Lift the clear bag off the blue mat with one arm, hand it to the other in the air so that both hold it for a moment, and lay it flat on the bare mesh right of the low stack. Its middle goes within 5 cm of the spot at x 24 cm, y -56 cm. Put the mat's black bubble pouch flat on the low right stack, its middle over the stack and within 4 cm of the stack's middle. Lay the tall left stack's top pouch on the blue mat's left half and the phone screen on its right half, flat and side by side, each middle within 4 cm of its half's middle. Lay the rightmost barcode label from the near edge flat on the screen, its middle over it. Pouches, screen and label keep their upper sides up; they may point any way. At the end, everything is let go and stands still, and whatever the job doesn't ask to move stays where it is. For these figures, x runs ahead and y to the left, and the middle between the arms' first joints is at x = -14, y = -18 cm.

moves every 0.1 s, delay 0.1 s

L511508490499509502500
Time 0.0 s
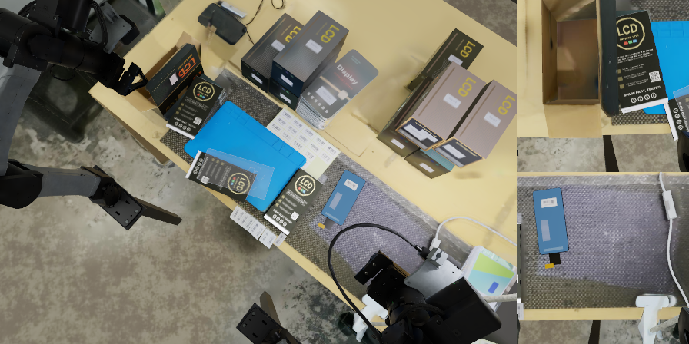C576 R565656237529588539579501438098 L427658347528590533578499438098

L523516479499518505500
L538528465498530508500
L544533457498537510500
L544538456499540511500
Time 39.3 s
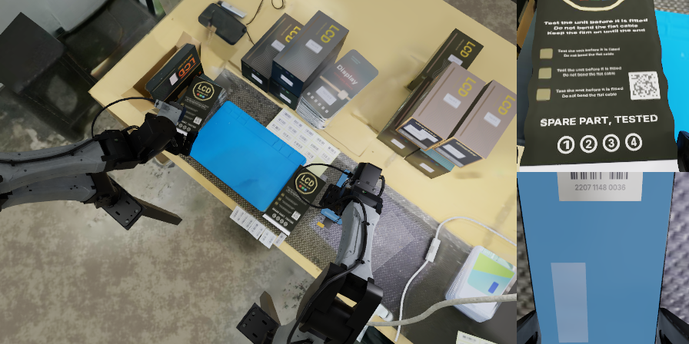C576 R559730279507599511586500448071 L444713335532571563589500455097

R500451499500500500495
R491442507501501499505
R480437513503502498500
R457447521504503498500
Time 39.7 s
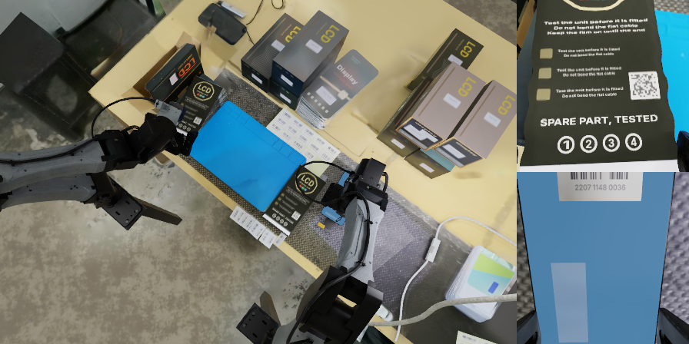C576 R557723280504600507585500447071 L444713335532571563589500455097

R439459527504504498500
R430469530504506497500
R430473532504508497500
R434477534505510497500
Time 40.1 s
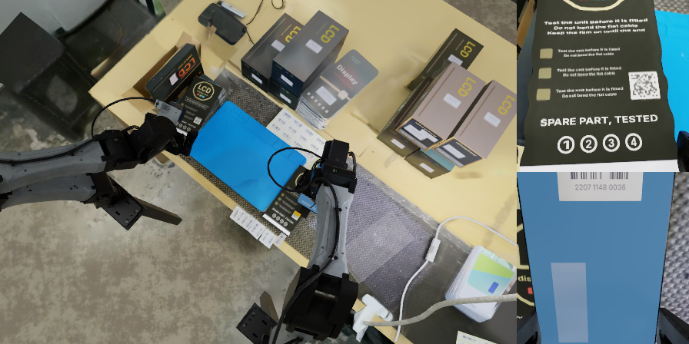C576 R533717288505600507585500448071 L444713335532571563589500455097

R437483534504511497500
R437490532502511498500
R436492531501511498500
R451505524502510498500
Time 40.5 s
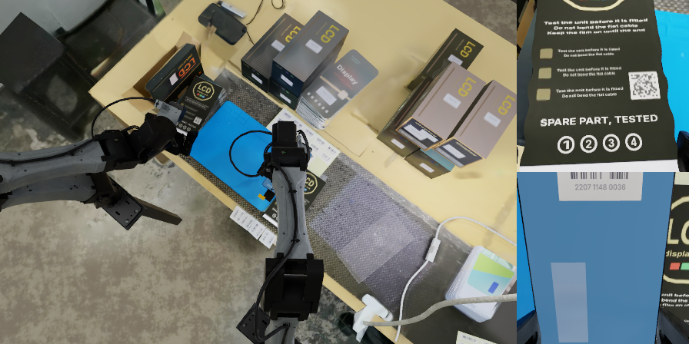C576 R510717300505600508583500444071 L444713335532571563589500455097

R467519516502509497500
R489522506502508497500
R502520506503507497500
R507512507504504497500
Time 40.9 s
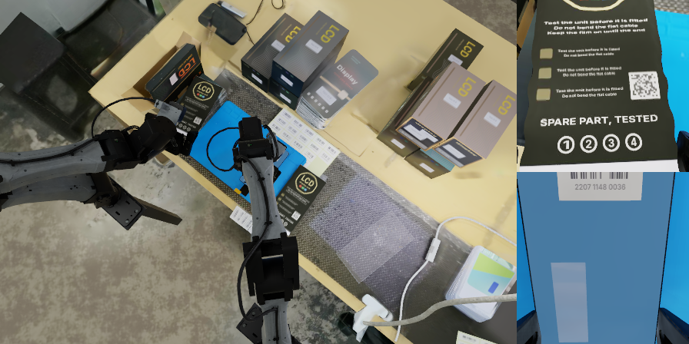C576 R500727301506600505579498439071 L444713335532571563589500455097

R506506510505502498500
R506501510505502498500
R505498508504501498500
R505497507503501498500
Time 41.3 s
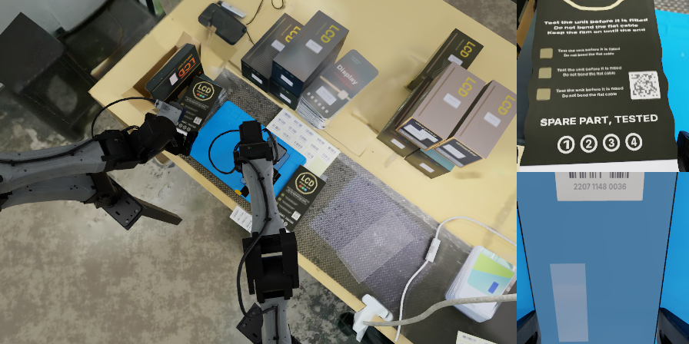C576 R500729301507600506579499438072 L444713335532571563589500455097

R505497507503501498500
R505497507503501498500
R505497507503501498500
R505497507503501498500
R505497507503501498500
R505497507503501498500
R505497507503501498500
R505497506503501498500
R505497506503501498515 L500500500500500500495
R505498506503501498515 L500500500500500500495
R504482507503501498510 L500500500500500500490
